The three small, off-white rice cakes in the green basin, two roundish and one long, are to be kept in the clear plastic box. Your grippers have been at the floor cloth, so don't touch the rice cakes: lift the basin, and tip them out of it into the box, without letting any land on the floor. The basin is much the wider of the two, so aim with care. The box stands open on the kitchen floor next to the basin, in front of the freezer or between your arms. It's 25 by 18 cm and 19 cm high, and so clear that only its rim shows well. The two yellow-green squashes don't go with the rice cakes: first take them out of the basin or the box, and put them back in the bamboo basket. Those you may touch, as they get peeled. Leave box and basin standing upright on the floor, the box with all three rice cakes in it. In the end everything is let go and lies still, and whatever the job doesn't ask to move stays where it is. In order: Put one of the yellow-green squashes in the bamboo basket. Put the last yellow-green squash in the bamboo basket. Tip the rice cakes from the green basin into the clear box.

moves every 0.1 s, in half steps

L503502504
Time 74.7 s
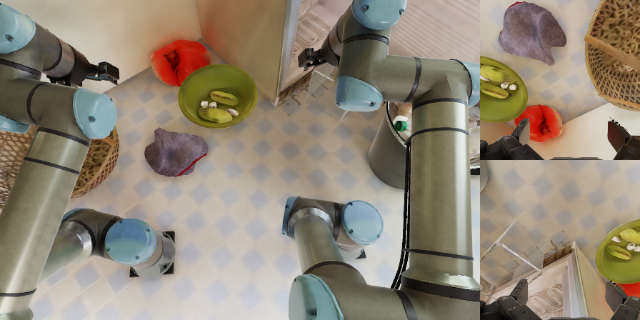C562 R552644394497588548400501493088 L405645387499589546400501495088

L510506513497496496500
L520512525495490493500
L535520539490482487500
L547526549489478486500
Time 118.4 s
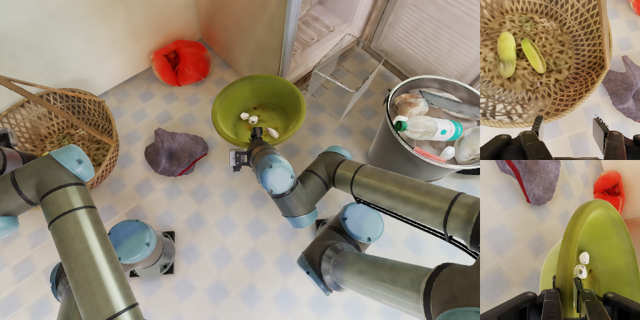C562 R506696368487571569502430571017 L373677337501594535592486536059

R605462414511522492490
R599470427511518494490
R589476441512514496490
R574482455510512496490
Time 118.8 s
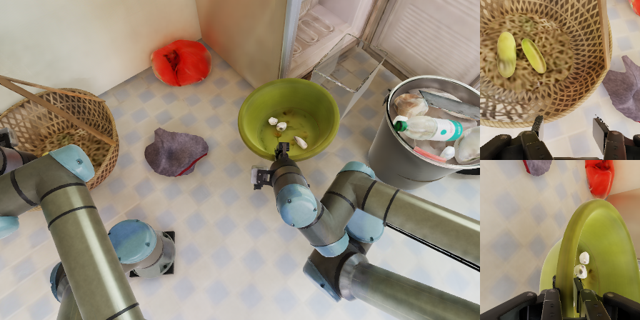C562 R526690353500566576507425565017 L373677337501594535592486536059

R555488467508510499490
R533494480506506499490
R515498491
R504500499
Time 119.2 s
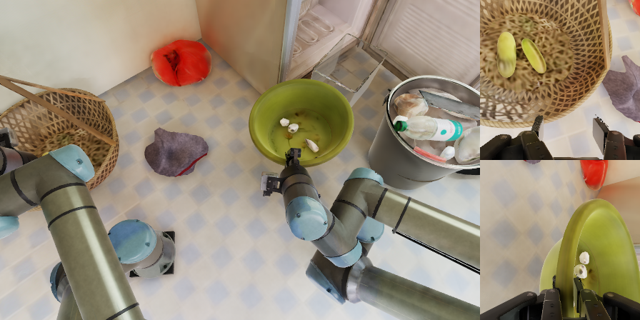C562 R532688350503563578509423563017 L373677337501594535592486536059

hold
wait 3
R503496506500500498490
R508482523498504490490
R518462550495508481490
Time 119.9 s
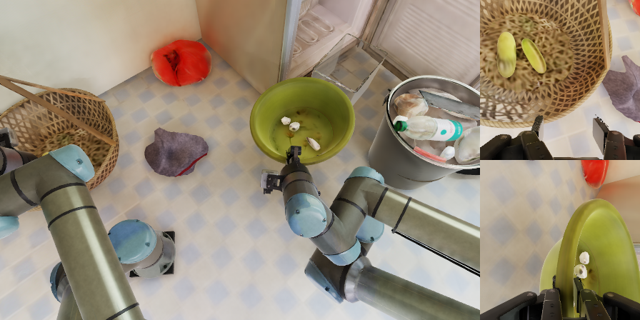C562 R533687352506563577507423563017 L373677337501594535592486536059

R531440576491512469490
R546428596486516462490
R563418611481518457490
R583414622474520456490
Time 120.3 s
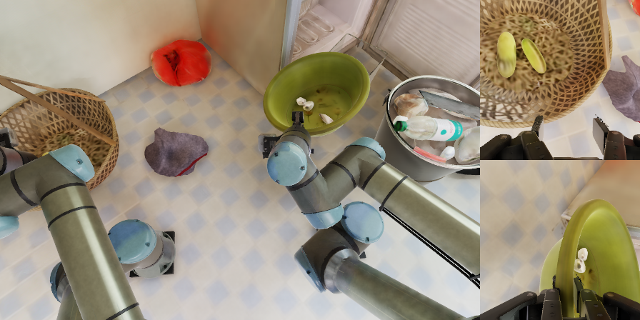C562 R542673370529566569496429570017 L373677337501594535592486536059

R604412625468520457490
R620414622465520461490
R634420612462518466490
R640426596461516470490
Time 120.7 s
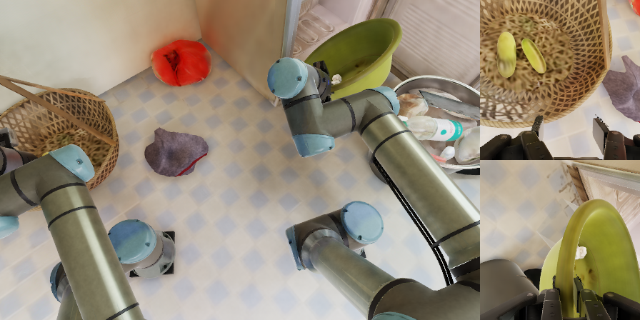C562 R564658391553569548490448585017 L373677337501594535592486536059

R637438579464514476490
R622450561469512483490
R598464543476510490490
R561478524483506495490
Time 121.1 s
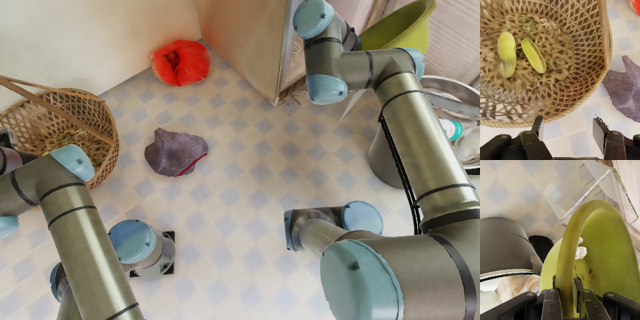C562 R584650401563571532492465593017 L373677337501594535592486536059

R528490510491504497490
R507496503
hold
hold
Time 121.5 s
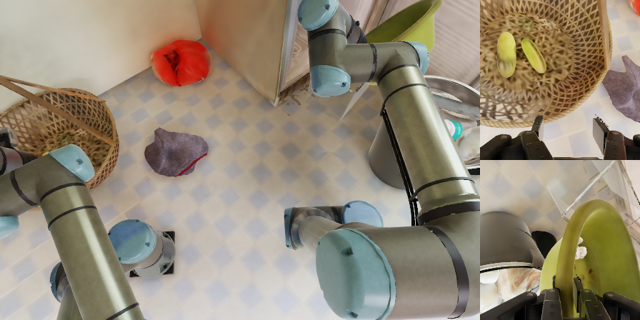C562 R587649402564571528493469595017 L373677337501594535592486536059

hold
R502506510497500496490
R505512519495498493490
R506516525494498491490
R506514523492498491490
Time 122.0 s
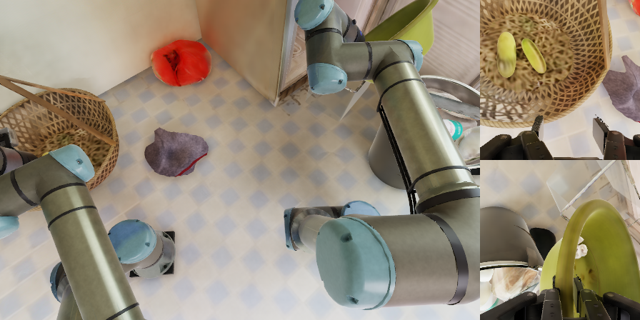C562 R588650405567569527491472595017 L373677337501594535592486536059

R506516521492500491490
R506514521490500491490
R504512522492500491490
R504512522492500491490
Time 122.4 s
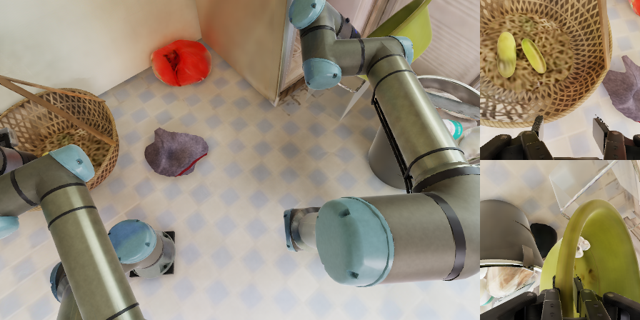C562 R589653409571567523490477597017 L373677337501594535592486536059

R503512520492500491490
R503510520492500491490
R501510518492500491490
R501510518492500491490
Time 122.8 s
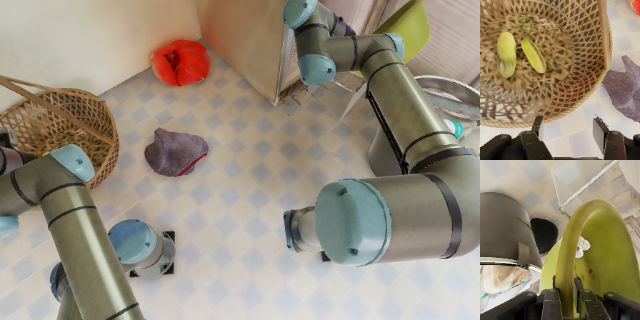C562 R590655413575564520489483598017 L373677337501594535592486536059

R501510518492500491490
R501508518492500491490
R499508516492500491490
R499508516492500491490
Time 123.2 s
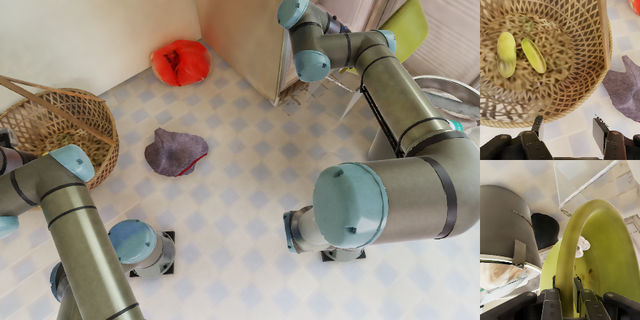C562 R590657416578560517488488599017 L373677337501594535592486536059

R498508514492500491490
R498508514492500489490
R498506512492500489490
R496506515492500491490
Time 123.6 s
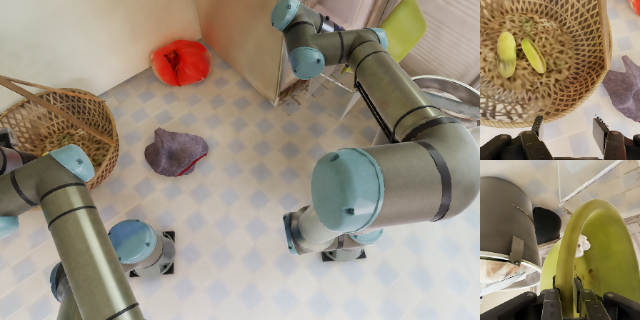C562 R590658418582556514488493599017 L373677337501594535592486536059

R496504513492500491490
R496504513492498491490
R496504511492498491490
R496504511492500491490
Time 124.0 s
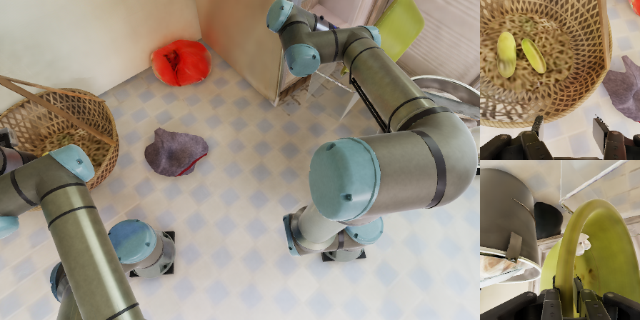C562 R589659421585552512487499599017 L373677337501594535592486536059

R493504509492500491490
R493504509492500491490
R493502507490500491490
R493502509490500491490
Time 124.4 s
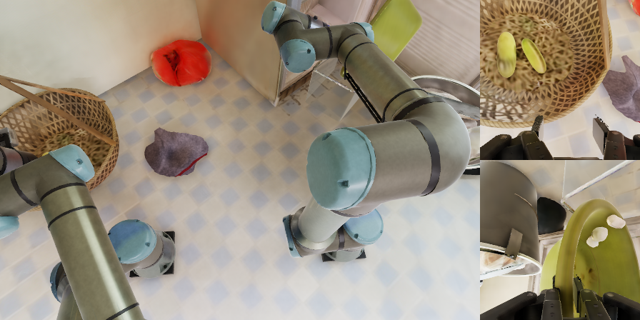C562 R588659422588548509487505599017 L373677337501594535592486536059

R491500508492500491490
R491502508492500491490
R491500506492500489490
R491500506492500489490
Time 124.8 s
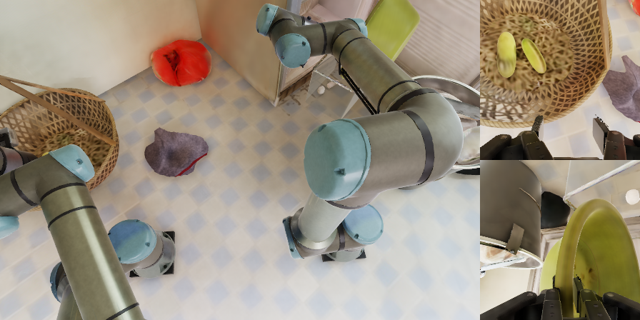C562 R587659423590542506488511599017 L373677337501594535592486536059

R490500504492500491490
R490500504492500491490
R490500502492500491490
R488498502492498491490
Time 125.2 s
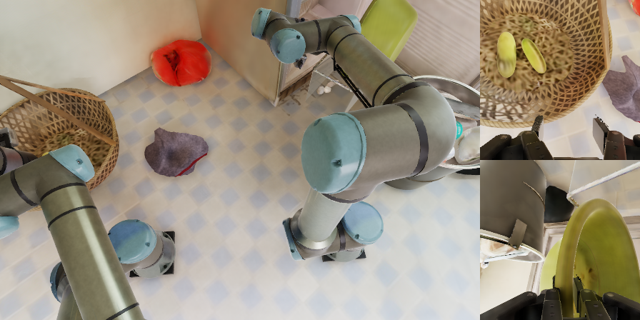C562 R586659424593537504489517598017 L373677337501594535592486536059

R492498501495500495490
R492498501495500495490
R494498501
R492500501495498495490
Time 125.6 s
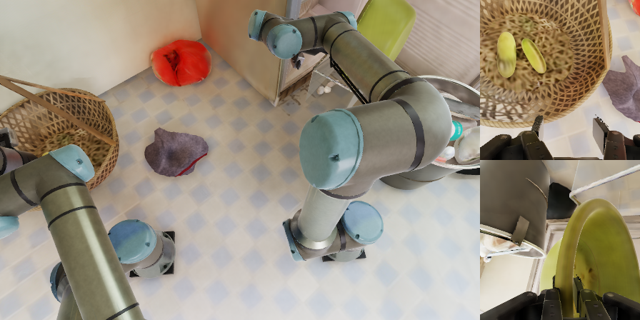C562 R584659424594535503489520597017 L373677337501594535592486536059

R494500501
R494500499495500497490
R494498499497500496490
R494500499
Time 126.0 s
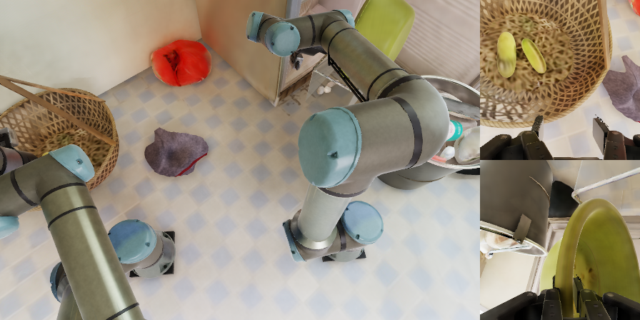C562 R583658424594533503490522597017 L373677337501594535592486536059

R494498501497500494490
R494500499
R494498499495500497490
R494500499495498497490
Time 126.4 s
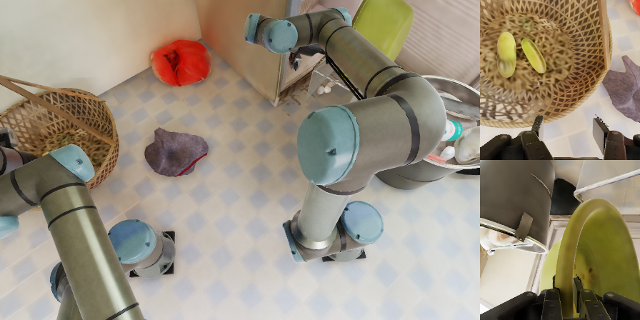C562 R583658423595530502490524597017 L373677337501594535592486536059

R494498499
R494498499497500496490
R494498499
R494500501497500496490
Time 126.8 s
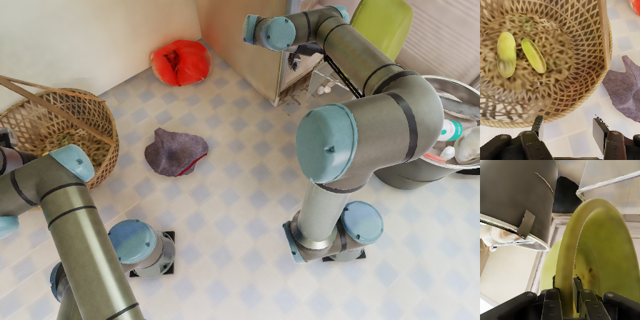C562 R582658423596529502491526596017 L373677337501594535592486536059

hold
hold
hold
hold
R490498489511500502490
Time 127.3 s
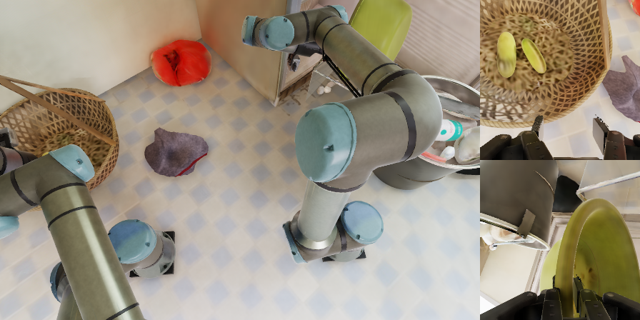C562 R581658423596528502490526596017 L373677337501594535592486536059

R465494461536496508490
R437490423570494517490
R420490394593492525490
R424496385599492532490
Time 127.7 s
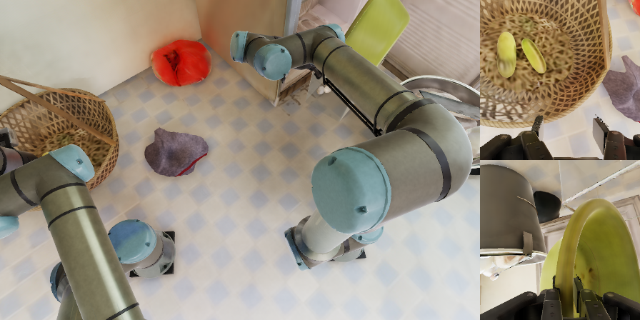C562 R570656410592534519486481597017 L373677337501594535592486536059

R440502396584494533490
R464506429557496525490
R484504466526498512490
R496502490507500503490
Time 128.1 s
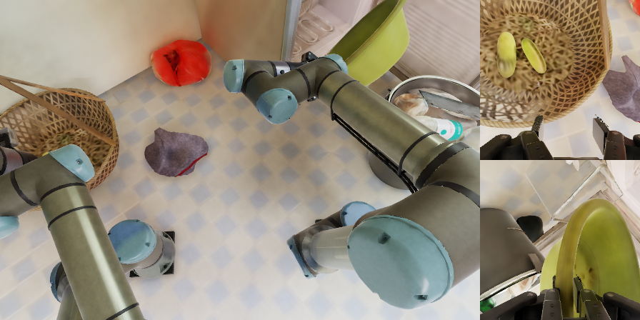C562 R564657398586537534489449585017 L373677337501594535592486536059

hold
hold
hold
hold
R493508497502498502490
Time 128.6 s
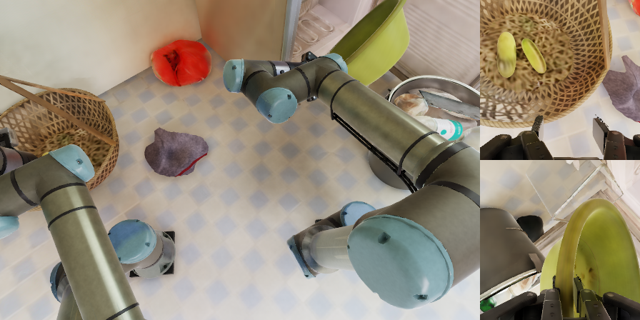C562 R564657398586538533489449585017 L373677337501594535592486536059

R474530490510496509490
R445560477521492517490
R418588459531490527490
R401612439538488536490
